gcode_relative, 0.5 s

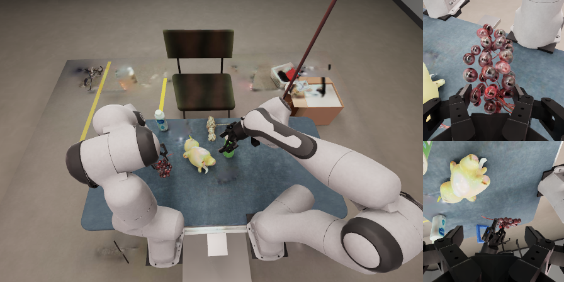R 320 -38 314, -3 68 -74, -97 17 20, 85. L 308 269 149, -59 -41 -70, -50 86 -9, 56. Camera -134 31 1109, 51 -3 -86, -5 -100 0

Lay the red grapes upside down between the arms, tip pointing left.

T1 G91 G1 X15.9 Y14.2 Z12.3 A12.0 B4.7 C-4.8 S85.0
T2 G91 G1 X9.6 Y-27.4 Z42.0 A-4.9 B13.8 C13.3 S16.2
